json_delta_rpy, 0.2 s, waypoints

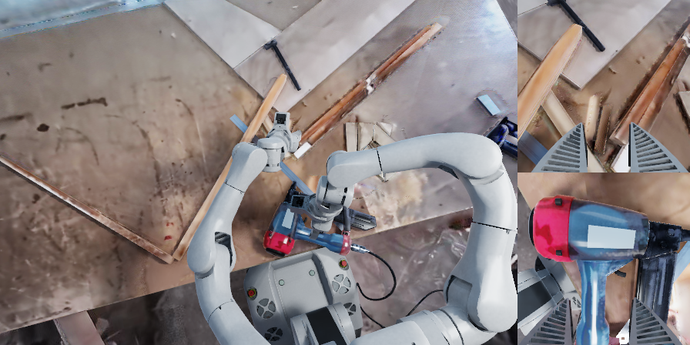R 308 -45 126, -12 3 -99, 85 -51 -11, 74. L 647 -71 127, 42 -38 -82, -45 -88 18, 54. Camera 219 175 1300, 26 -8 -96, -29 -96 0

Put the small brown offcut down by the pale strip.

{"right": {"position": {"x": -1.0, "y": 3.5, "z": -1.1}, "rotation": {"roll": -0.4, "pitch": 1.1, "yaw": 0.5}, "grip": 0.56}, "left": {"position": {"x": 3.2, "y": -3.9, "z": -0.1}, "rotation": {"roll": -0.1, "pitch": -0.3, "yaw": 0.1}, "grip": 0.39}}
